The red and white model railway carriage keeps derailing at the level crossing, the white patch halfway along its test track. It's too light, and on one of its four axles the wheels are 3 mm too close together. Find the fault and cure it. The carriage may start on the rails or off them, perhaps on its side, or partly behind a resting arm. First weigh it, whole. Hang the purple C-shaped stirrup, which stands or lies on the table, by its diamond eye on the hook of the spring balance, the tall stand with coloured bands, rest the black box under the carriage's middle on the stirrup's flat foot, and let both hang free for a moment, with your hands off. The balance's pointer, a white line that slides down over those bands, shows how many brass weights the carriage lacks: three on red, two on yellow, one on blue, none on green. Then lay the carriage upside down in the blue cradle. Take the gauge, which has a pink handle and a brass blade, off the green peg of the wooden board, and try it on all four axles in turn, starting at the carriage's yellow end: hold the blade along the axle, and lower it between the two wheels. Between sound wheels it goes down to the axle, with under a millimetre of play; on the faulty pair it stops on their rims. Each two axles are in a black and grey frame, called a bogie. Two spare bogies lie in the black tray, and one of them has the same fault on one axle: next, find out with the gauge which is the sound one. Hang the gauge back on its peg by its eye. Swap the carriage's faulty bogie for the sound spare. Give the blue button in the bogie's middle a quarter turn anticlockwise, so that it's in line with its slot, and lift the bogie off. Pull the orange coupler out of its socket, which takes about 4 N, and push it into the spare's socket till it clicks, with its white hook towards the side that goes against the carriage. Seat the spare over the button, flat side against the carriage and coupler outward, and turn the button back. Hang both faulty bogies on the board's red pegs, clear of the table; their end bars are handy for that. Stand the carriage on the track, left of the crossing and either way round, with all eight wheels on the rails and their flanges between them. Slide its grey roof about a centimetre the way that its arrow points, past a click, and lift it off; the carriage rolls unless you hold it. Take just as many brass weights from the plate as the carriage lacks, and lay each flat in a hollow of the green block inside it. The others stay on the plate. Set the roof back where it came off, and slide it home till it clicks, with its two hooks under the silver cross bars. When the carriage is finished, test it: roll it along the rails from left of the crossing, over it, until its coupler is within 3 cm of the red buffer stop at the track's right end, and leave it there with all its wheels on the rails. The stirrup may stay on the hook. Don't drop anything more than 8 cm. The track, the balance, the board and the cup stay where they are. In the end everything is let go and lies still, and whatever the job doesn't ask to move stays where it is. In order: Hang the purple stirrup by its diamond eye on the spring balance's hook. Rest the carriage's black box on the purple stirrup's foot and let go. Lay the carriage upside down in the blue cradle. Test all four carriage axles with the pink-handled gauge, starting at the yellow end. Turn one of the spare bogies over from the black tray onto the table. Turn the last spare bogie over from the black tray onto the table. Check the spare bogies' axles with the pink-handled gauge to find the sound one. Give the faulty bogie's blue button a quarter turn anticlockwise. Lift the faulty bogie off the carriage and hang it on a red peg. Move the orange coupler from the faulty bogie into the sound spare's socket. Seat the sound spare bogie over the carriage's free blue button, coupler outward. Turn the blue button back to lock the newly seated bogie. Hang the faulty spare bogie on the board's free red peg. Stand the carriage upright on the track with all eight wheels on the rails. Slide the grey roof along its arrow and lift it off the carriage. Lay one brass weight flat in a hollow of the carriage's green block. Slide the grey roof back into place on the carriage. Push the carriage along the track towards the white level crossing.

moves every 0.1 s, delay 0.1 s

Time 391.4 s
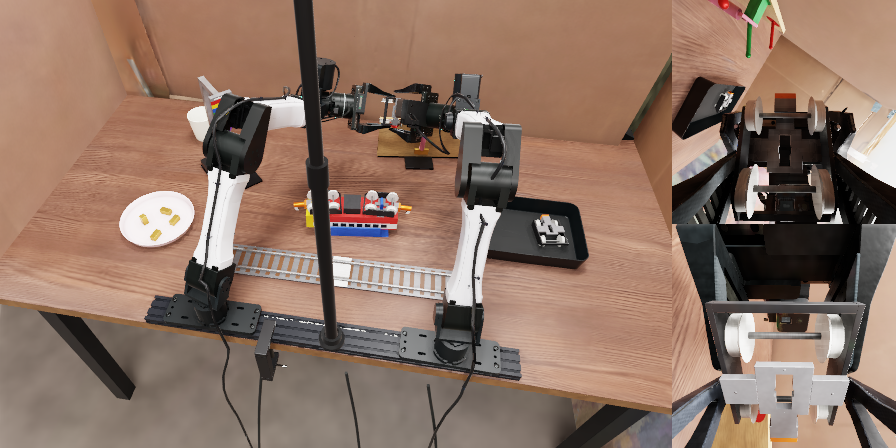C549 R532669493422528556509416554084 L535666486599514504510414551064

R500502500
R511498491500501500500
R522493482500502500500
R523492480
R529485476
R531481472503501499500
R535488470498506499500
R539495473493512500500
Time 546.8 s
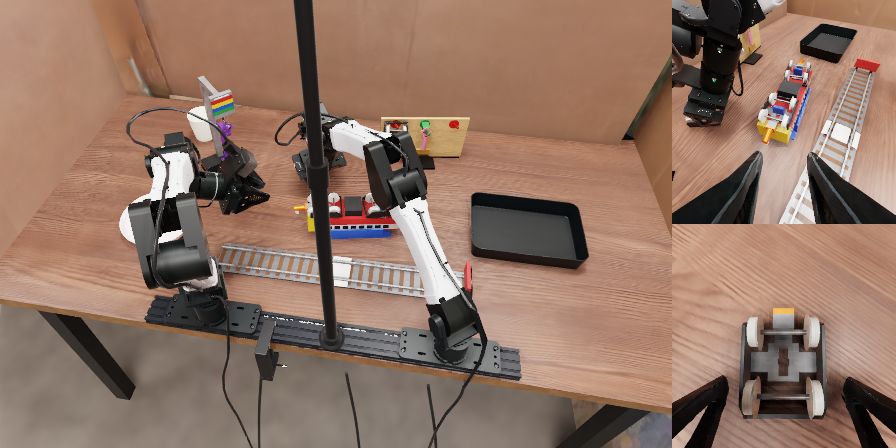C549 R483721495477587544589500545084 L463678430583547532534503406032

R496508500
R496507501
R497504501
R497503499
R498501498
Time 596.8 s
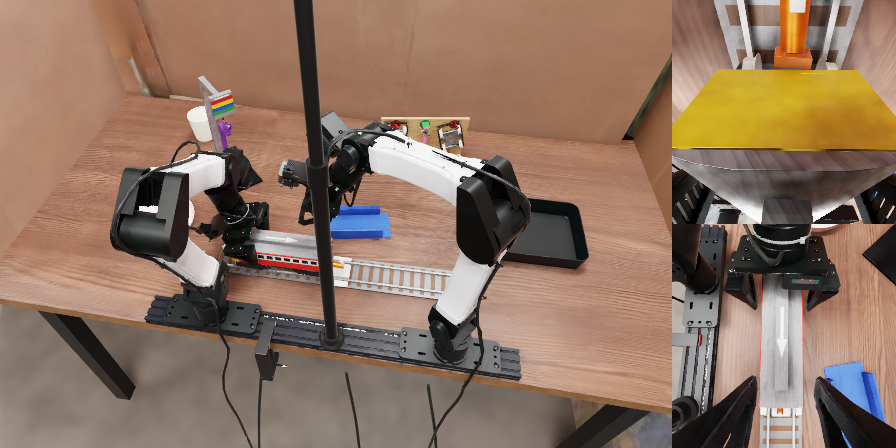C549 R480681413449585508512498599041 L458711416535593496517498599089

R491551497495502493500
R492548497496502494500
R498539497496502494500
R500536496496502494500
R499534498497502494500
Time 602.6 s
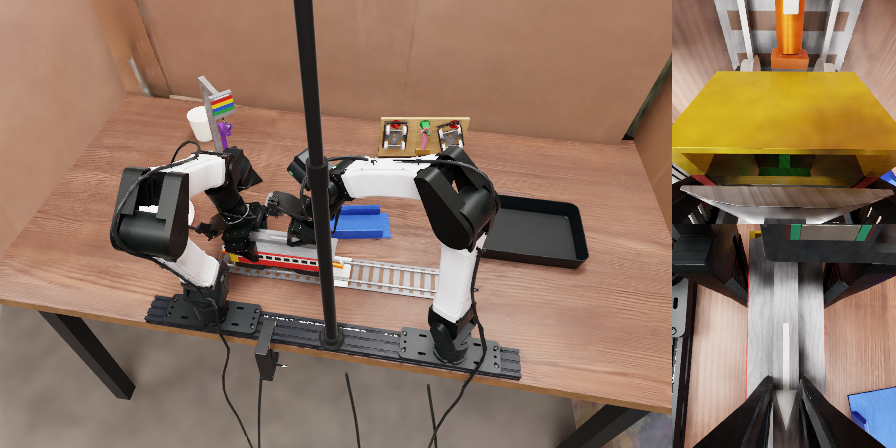C549 R473702414452588507513500599018 L457711416534594496517498599068

R499500500
R500502500500500500500 L501500500
R500502499
hold
hold
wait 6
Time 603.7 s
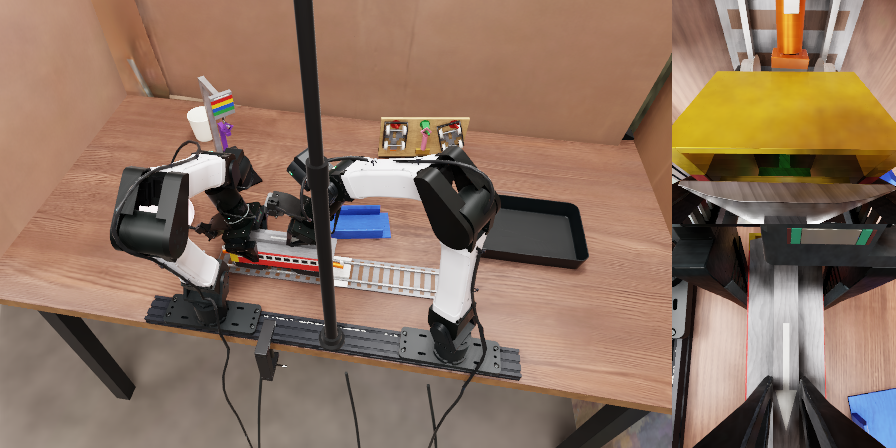C549 R473702414452588507514500599018 L457711416534594496517498599068

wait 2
R506503499498501498500 L497501500500500501500
R512506499497502496500 L495501501500499502500
R512505499498502496500 L495501501
R509502501499501498500 L496501501
R508499502500501499500 L497501501
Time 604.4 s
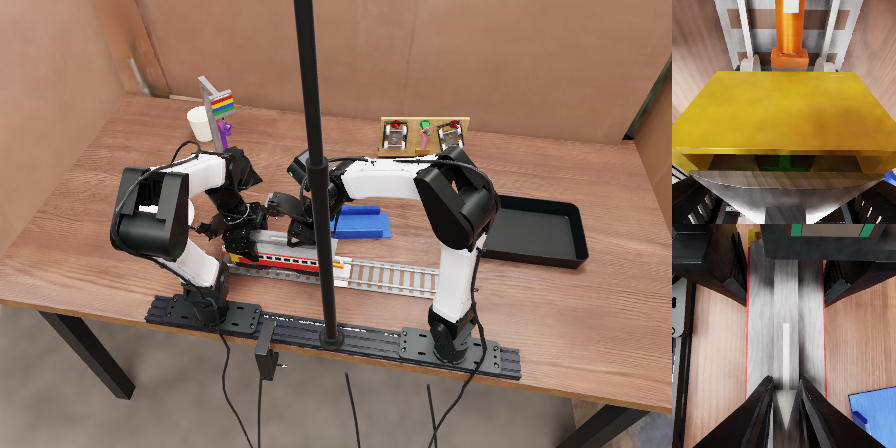C549 R473702414453588507514500599018 L457711416534594496517498599068

R507496502500501500500 L498501501
R506493501501501501500 L498501501501500501500
R504491500 L498501501
R502489500502500502500 L498500500
R500488501502500503500 L499500499500500500500
R499487501502499503500
R498486501502499504500 L500500500
R498486501502499504500
R498486501502499504500
R498486501502499504500
R498486501502499504500
R498488501502499503500
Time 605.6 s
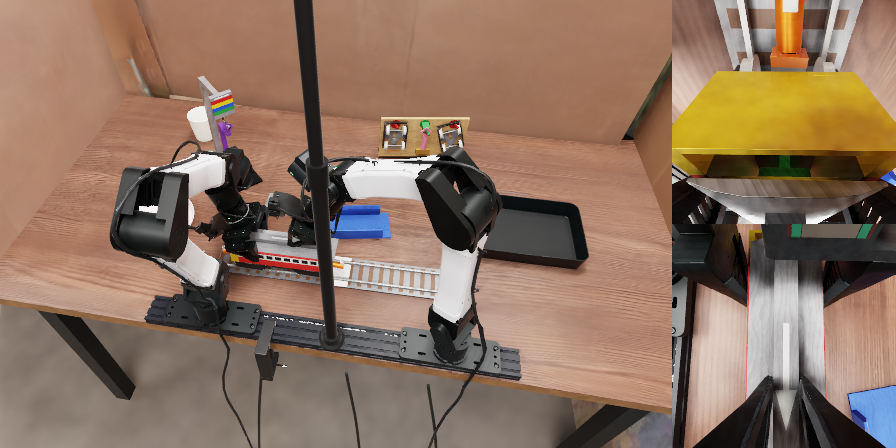C549 R474701414452587508514499599018 L457711416534594496517498599068

R498492501
R499496501
R499498501
R499498501
R499498501
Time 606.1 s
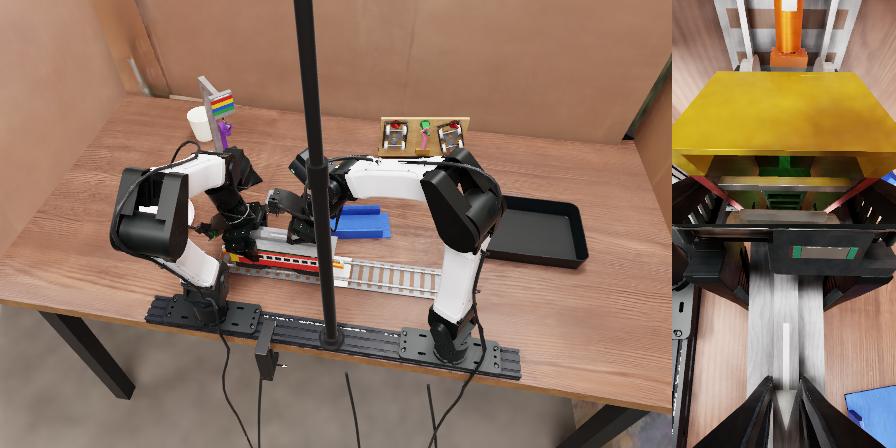C549 R473699413450586508514499599018 L457711416534594496517498599068

R499498501
R499498502
R499498502
R499498501
R499498501
R499498501
R499498501
R499498501
R499498501
R499498501
R499498501
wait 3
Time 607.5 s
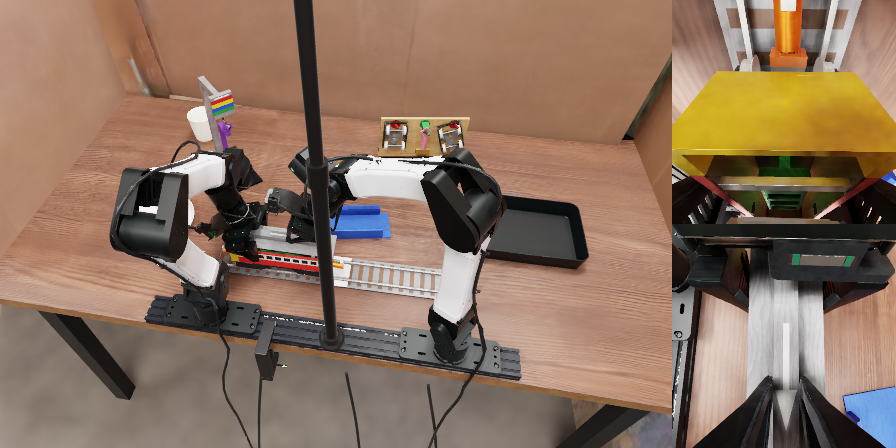C549 R473699414450586508513498599018 L457711416534594496517498599068

hold
L500500500500500500522
L500500500500500500522
L500501499499500500512
hold
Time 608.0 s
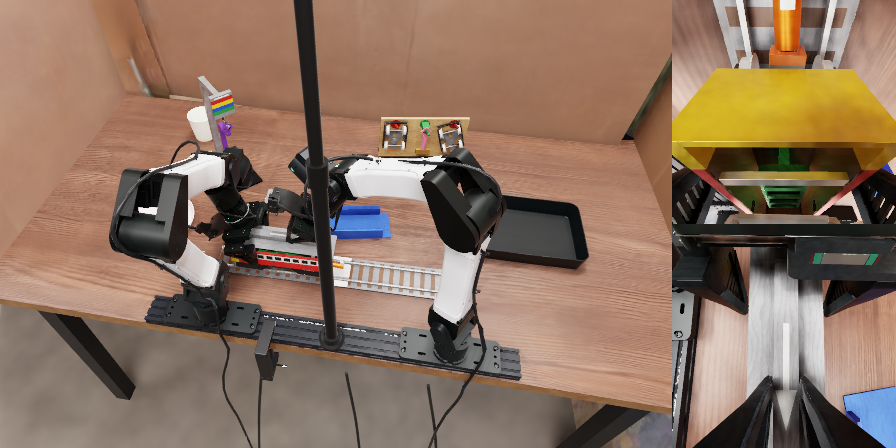C549 R473699414450586508513498599018 L457711416535594497517497599089

hold
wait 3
L500493501
L500485502501501500500
R498493502501500501500 L500475504
R495486505 L501468507504500499500
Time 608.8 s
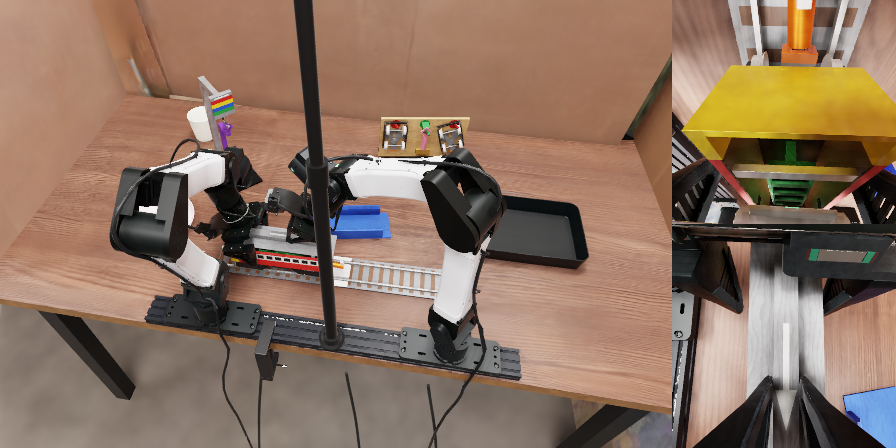C549 R473698414450586508513498599018 L457709415534594493517501599089

R495483504 L501468507504500499500
R497484503500500501500 L501470507504500499500
R501491499498500499500 L501477506504500499500
R502493497498500498500 L501482506504500499500
R502496497498500498500 L501489504503500499500
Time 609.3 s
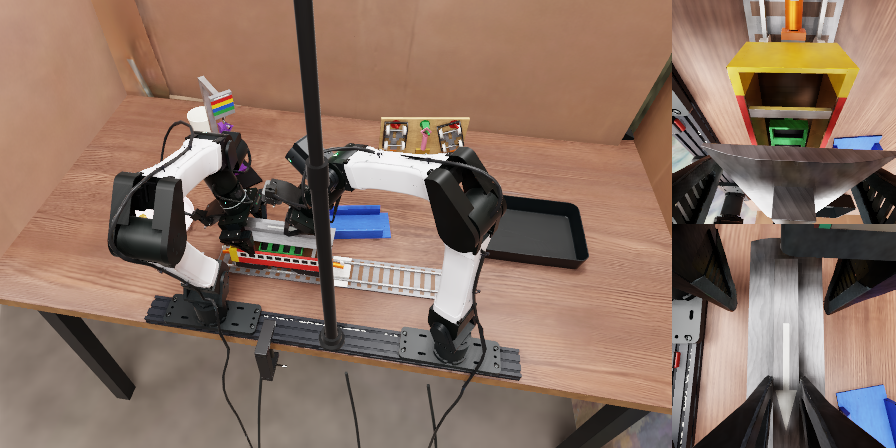C549 R472693414451587508513499599018 L457699415534594494517500599089

R502499497 L500493503
R501501498 L500495503
L500495503
L500495503
L500495503
L500495503
L500495502
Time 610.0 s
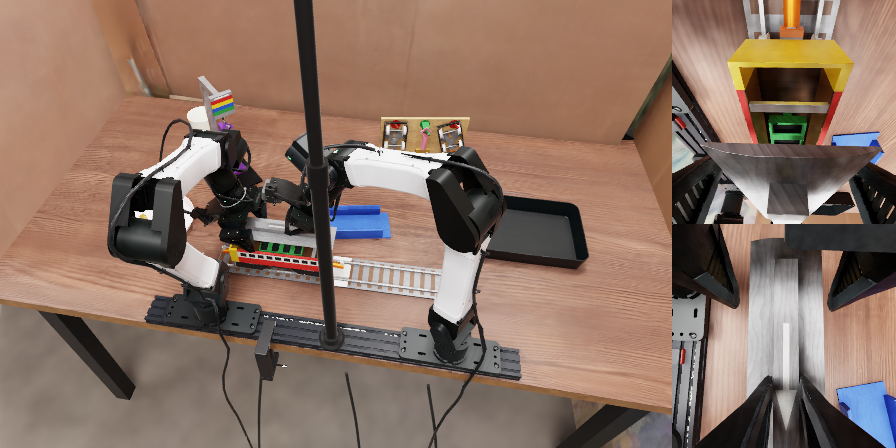C549 R473692414452587507513499599018 L457698416535594495517499599089

L500496502
L500498501
R501502499
R501502499
R501502499
R501502499
R501502499
R501502499
R501502499
R501502499
R501502499
R501502500
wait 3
R515504498499500499500
R530507496498500498500
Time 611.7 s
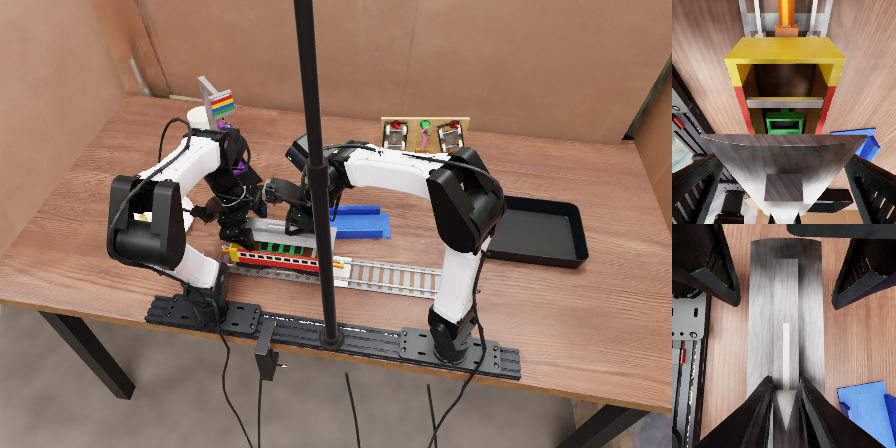C549 R474693413452588506513500599018 L458697416535594496518497598089

R525504497
R527499497
R531498495
R528499493500497500500
R530498495501497501500 L490500505500503503500
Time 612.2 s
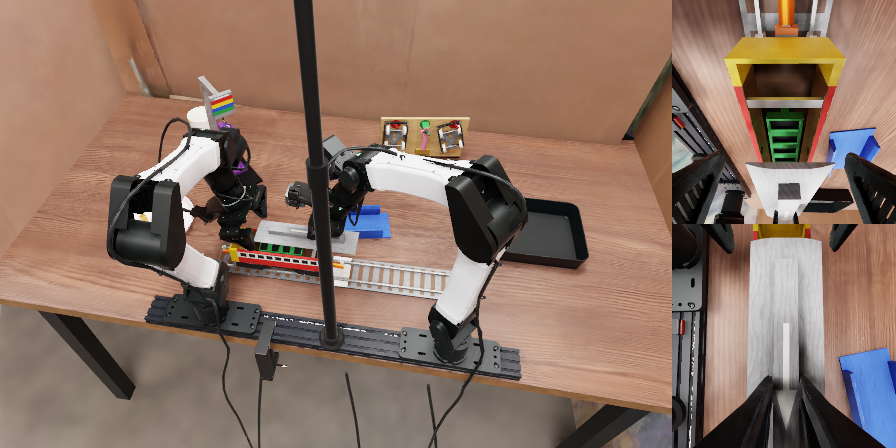C549 R488693412454589507517501598018 L458697416535594496518497598089

R533499494501496501500 L479500509501505504500
R529500492500496500500 L478501510501506505500
R527498494501495501500 L470502512502510506500
R527499495501495501500 L463501514502514507500
R529500493500495501500 L460501516503516507500
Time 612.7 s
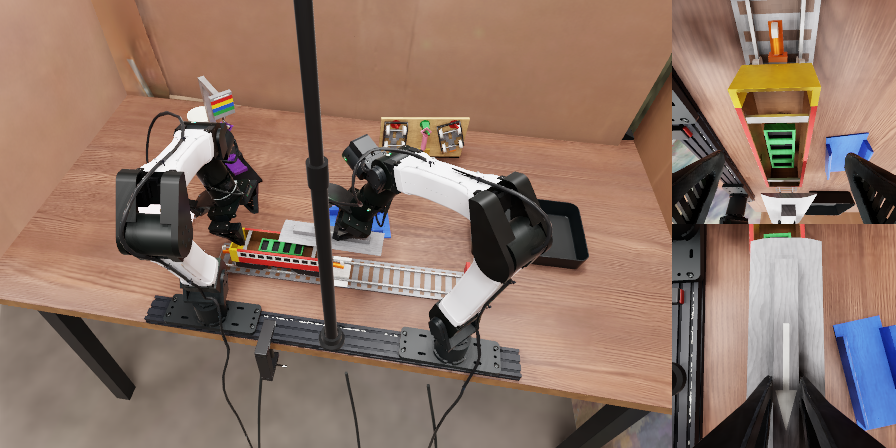C549 R502693411455589507518501598018 L449696420532595495522497597089

R529499494501495501500 L458502516504519508500
R529499494501495501500 L456503516503520508500
R529499494501495501500 L454503516503521508500
R528499494501494502500 L454505516503521508500
R528499494501494502500 L454506516503521508500
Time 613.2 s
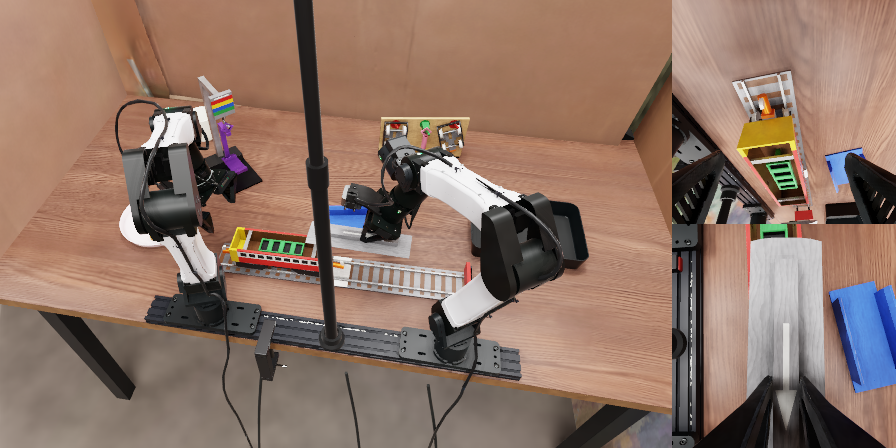C549 R516692409455589508520501598018 L433695427524597495540494591089

R528498494501493502500 L454507516502521508500
R516499496501493502500 L467507510501516507500
R516498497502493502500 L467509511501516507500
R520498496502494502500 L462510513502516507500
R527497496502495502500 L455512517502517508500
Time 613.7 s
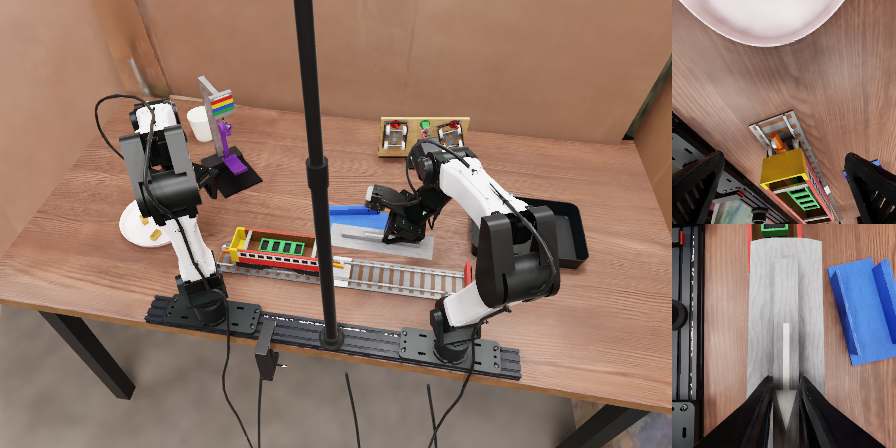C549 R528692408455589507520502598018 L419697433517598495557494582089

R521497497503494502500 L454514515502518508495
R515497499503493502500 L454515516502519508495
R511496499503493502500 L455515514501518508494
R506496500502494502500 L468512509500514506494
R501495503502495502500 L472511507500513505494
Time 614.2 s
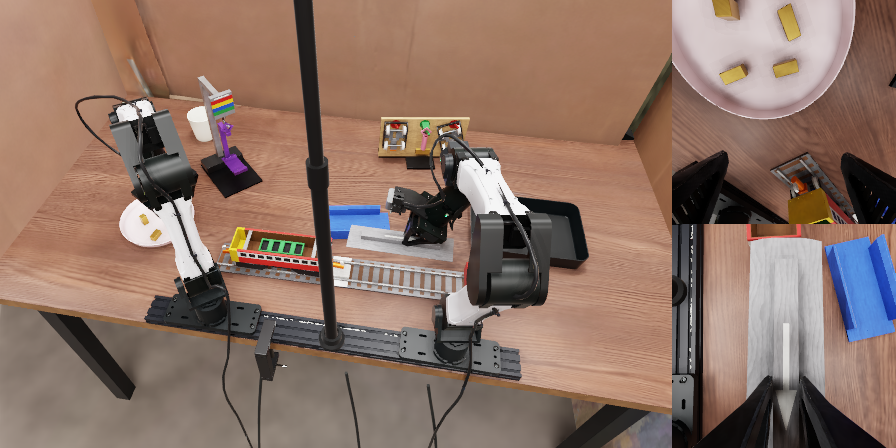C549 R536692407455589507518501598018 L403701439509600497572495569081

R498495505502496503500 L473510508500512505494
R497494506502497503500 L472511509500510505494
R497494506502498502500 L475511507500509505494
R497494506501498502500 L478510505500508504494
R497494505 L483508503499506503494
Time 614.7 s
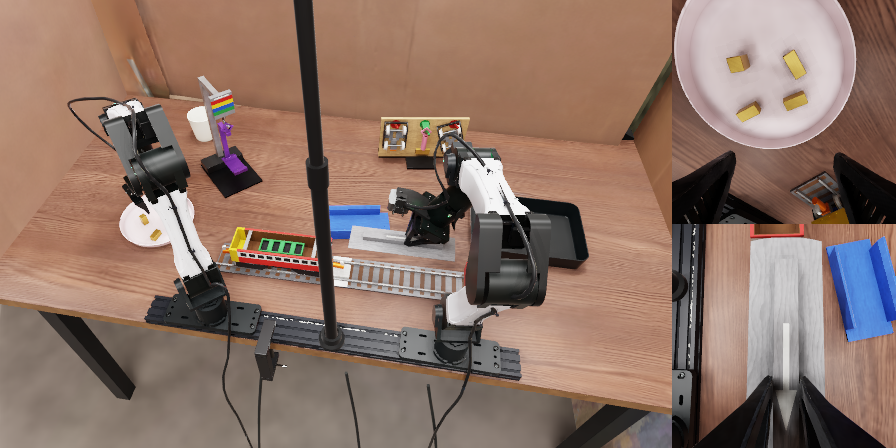C549 R536691407455589508516500599018 L395703443505600499580496560070

R497494505 L485508503499505503494
R497494506 L486508504499504503494
R497494506 L485508504499503503494
R498495505 L485508503499503503494
R498496503 L485508503500503503494
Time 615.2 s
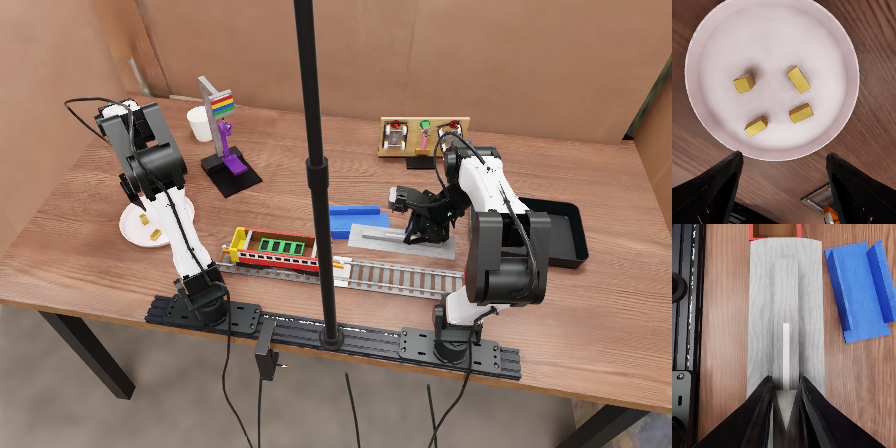C549 R536691408454588508516500599018 L392704444504600500583497556060

R499498502 L487507502499503503494
L489506501499502502494
L491506500499501502494
L492506499498500502494
L493506499498500502494
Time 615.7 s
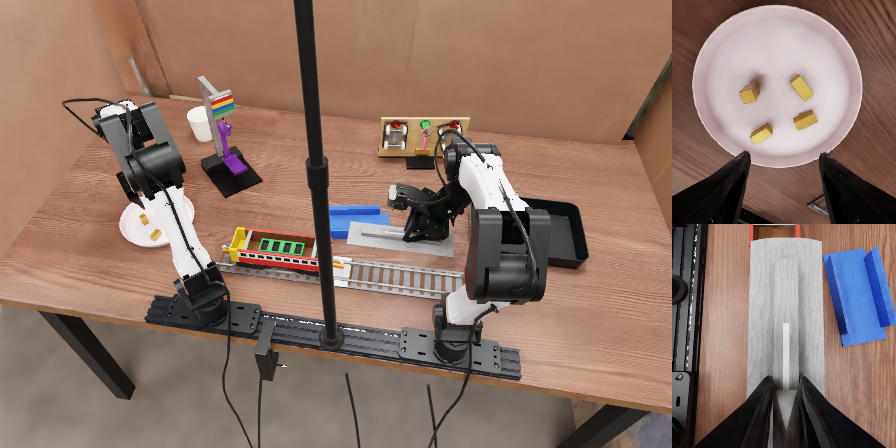C549 R536690408453588508515499599018 L390704445503600501585497553048

L493506499498499502494
L494505499499499501494
L496503499499499501494
L498502499500500500494
L500501500500500500494
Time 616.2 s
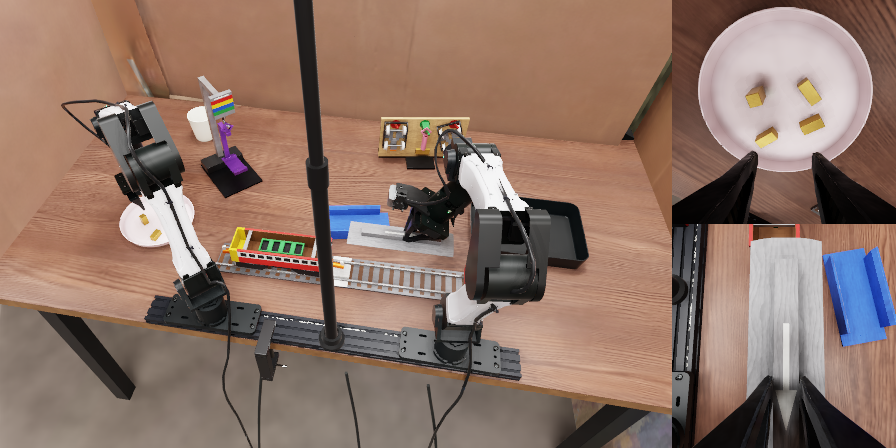C549 R536690408453588508515499599018 L389706445502600499584499554038

L501501500500500500494
hold
hold
hold
hold
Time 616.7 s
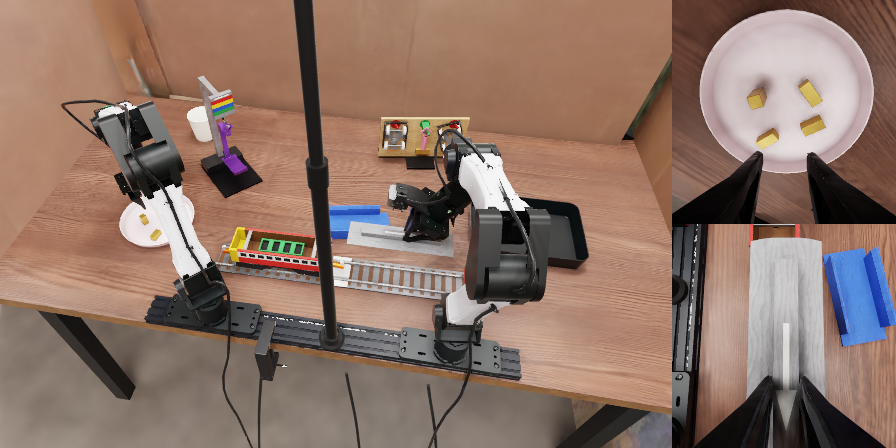C549 R536690408453588508515499599018 L388706445501600500584499553032

L506501501501495501500
L510501502501491502500
L510501503502484503500
L510499505503480504500
L507496507505476505500
L506495507505475506500
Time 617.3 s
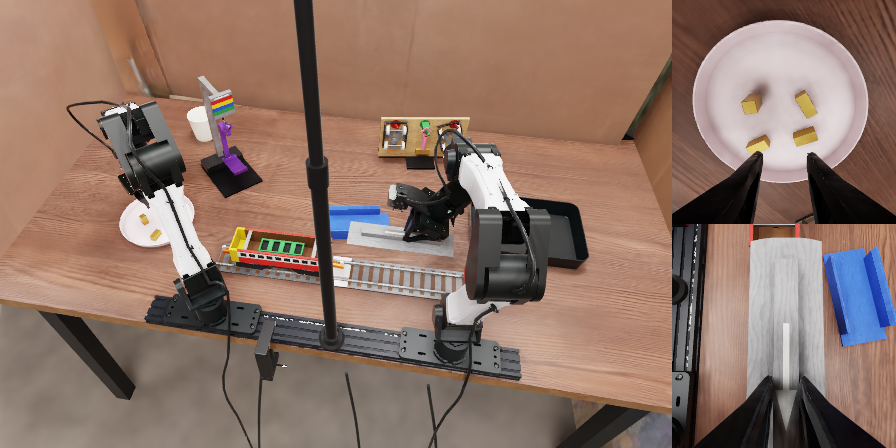C549 R536690408453588508515499599018 L389707449497600503574501567032

L506501506504474505500
L506507505502474505500
L506509504502473505500
L506511505502473505500
L504514503502477504500
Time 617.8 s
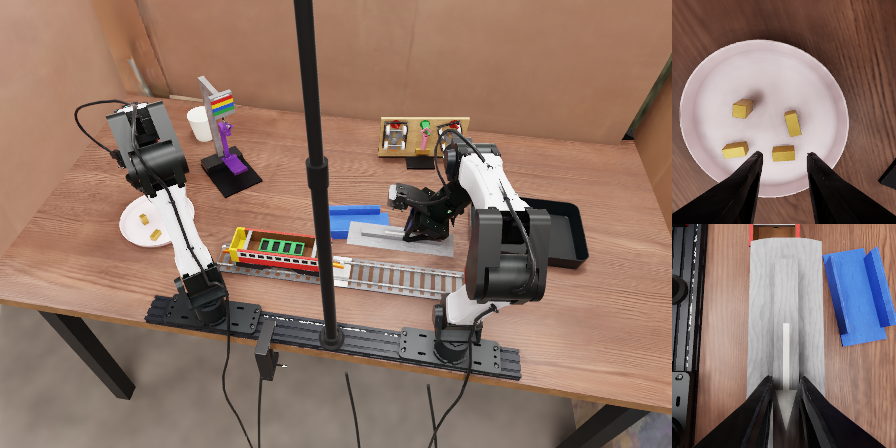C549 R536690408453588508515499599018 L390708454487599507551500586032

L503516500501481503500
L502516497499486502500
L503513496499490501500
L503513496499494501500
L503513495498496500500
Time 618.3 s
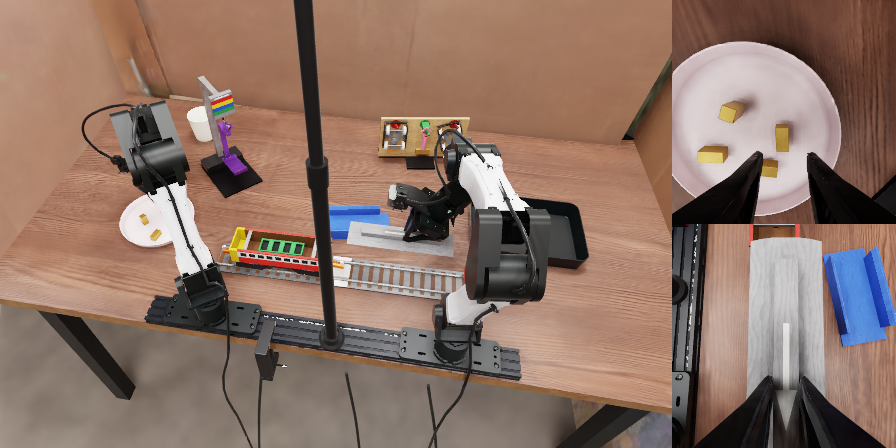C549 R536690408453588508515499599018 L389712456482598509535498594032

L504514495498498500500
L504514495
L504511494
L505508493497500500500
L505507494497500500500
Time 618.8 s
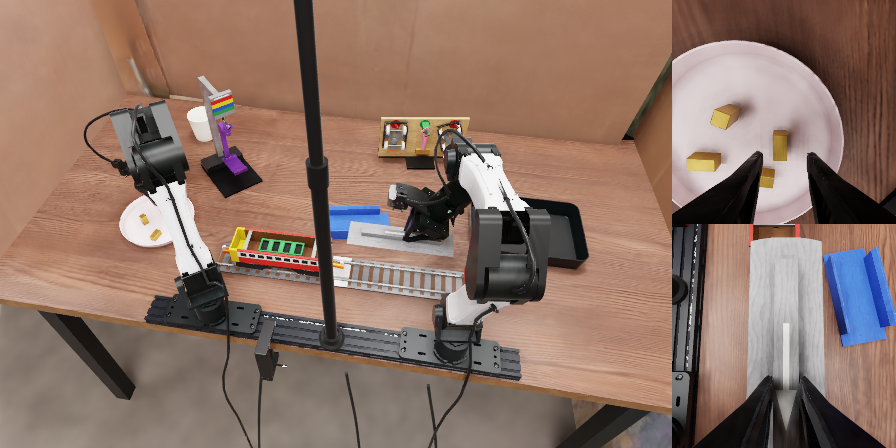C549 R536690408453588508515499599018 L389714457482598509534498594032

L505506494
L505506494
L505506494
L504505495
L502503497
L501502498
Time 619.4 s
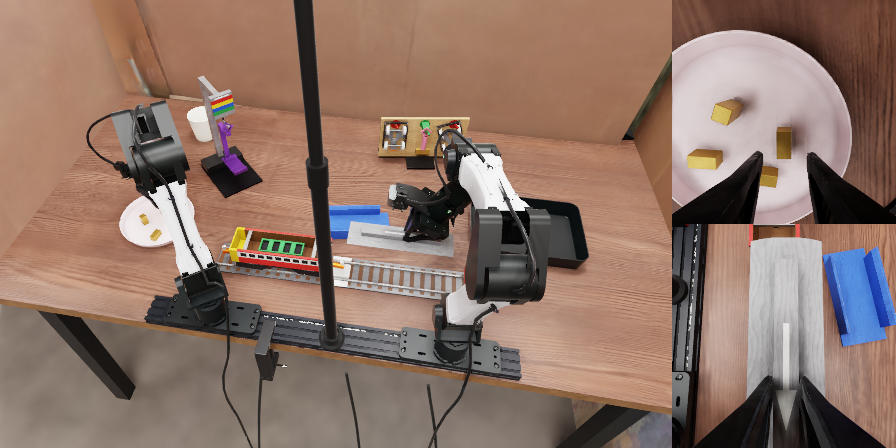C549 R536690408453588508515499599018 L390716455482598507534499594032

hold
hold
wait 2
L500504501
L501508501
L501510501
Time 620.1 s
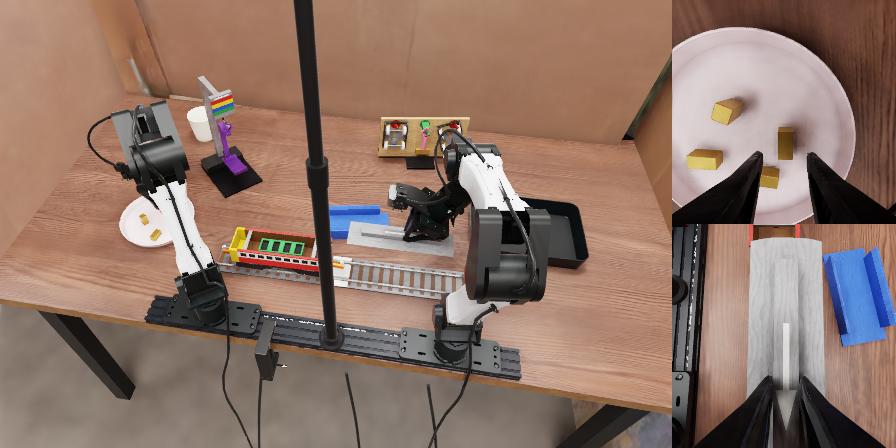C549 R536690408453588508515499599018 L390717455481598507534500594032

L501509500
L500506500
L500506500
L500507500
L500507500
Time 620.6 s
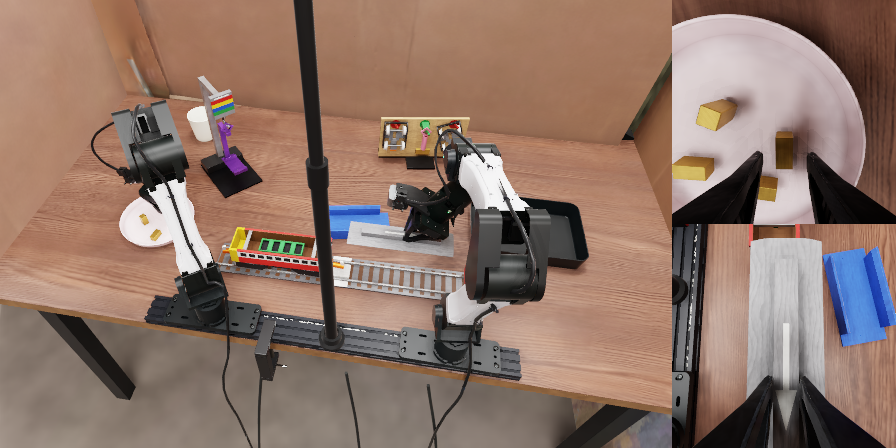C549 R536690408453588508515499599018 L390720455482598507534500594032

L500506500
L500503500
hold
hold
hold
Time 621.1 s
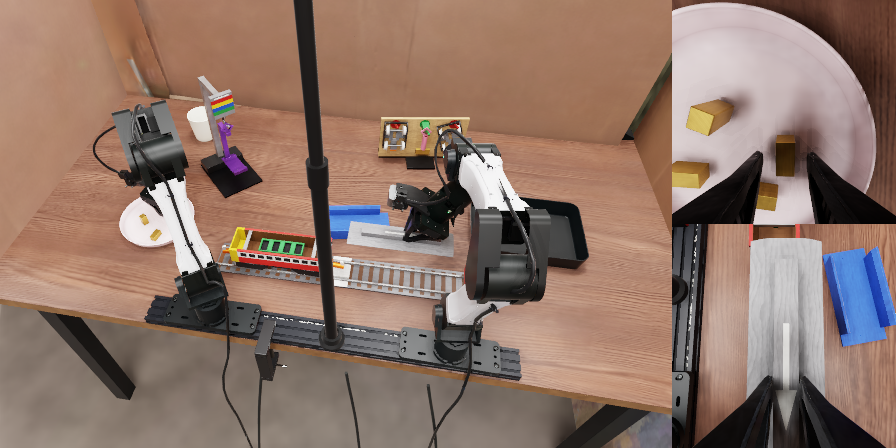C549 R536690408453588508515499599018 L390722455482598507534500594031

hold
L499499501500500500495
L499499501500500500495
L499499501500500500494
L499499501500500500494
L499499501500500500494
L499499501500500500494
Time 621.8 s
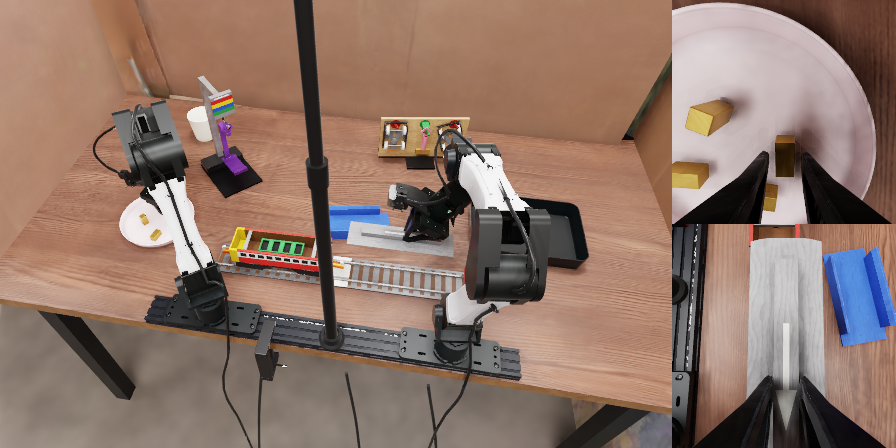C549 R536690408453588508515499599018 L390722455482598506534500594021

L499499501501500500494
L499498501501500500494
L499498501501500500494
L499498501501500500495
L499498501501500500495
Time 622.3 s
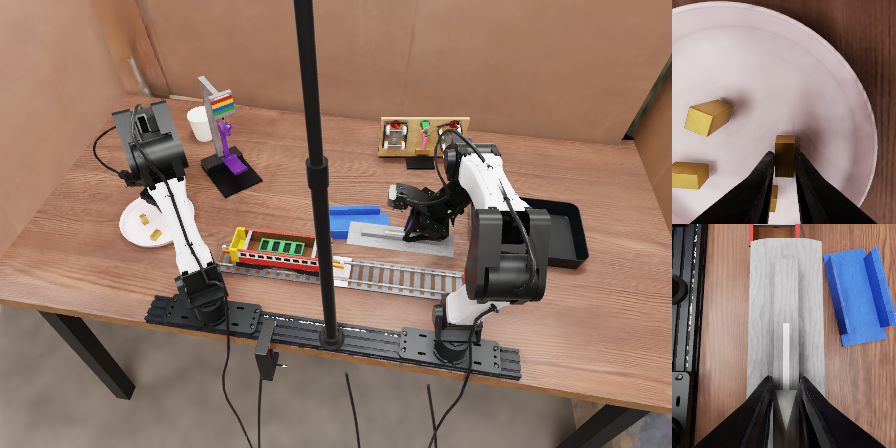C549 R536690408453588508515499599018 L390722455482598506534500594014

L500498501501500500495
L498479506503501501507
L496460511505502502500
L500447510507503502500
L504441510509505502500
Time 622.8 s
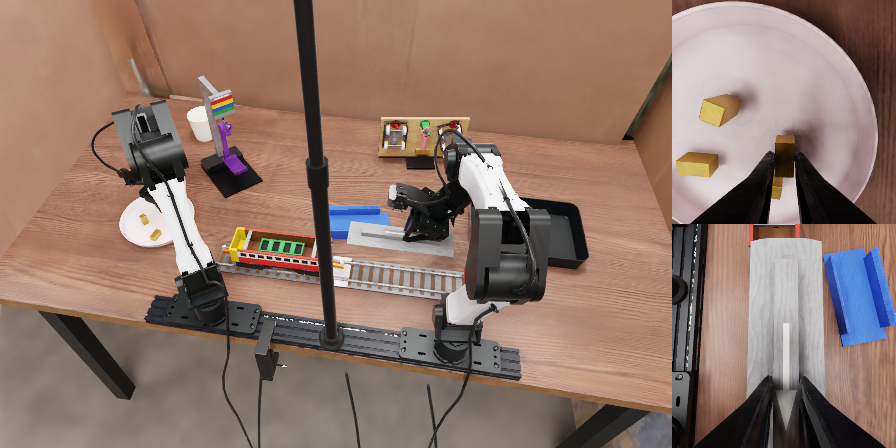C549 R536690408453588508515499599018 L390716455482598506534501594014

L516455498506510501500
L528472489502515499500
L534485482500517498500
L538490477498519498500
L539489475498521499500
